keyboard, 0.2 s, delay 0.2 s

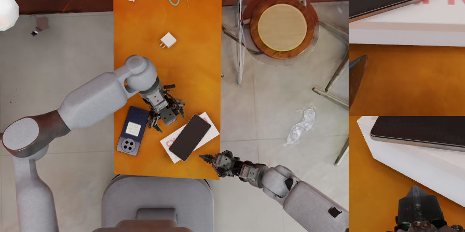R 92 1211 -73, -74 63 23, 30 1 95, 0. L -7 1210 38, 32 82 -48, -83 0 -56, 88. Camera 1254, 0 100 6, 100 0 0

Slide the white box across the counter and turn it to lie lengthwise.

R> a3 w6 L> d5 r1 s6
